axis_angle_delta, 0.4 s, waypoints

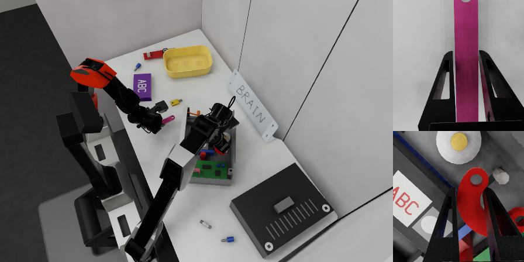R 435 -113 120, 37 20 -91, 25 -96 -11, 21. L 268 116 56, 58 11 -81, 7 -99 -8, 21. Camera 107 -571 1157, 23 45 -86, 90 -45 0

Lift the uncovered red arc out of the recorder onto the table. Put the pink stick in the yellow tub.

right position: -9.8 9.2 5.4; rotation: -0.01 -0.15 0.99 25.2; gripper: 0.0
left position: 11.0 11.9 4.9; rotation: 0.70 0.69 -0.16 4.8; gripper: 0.0
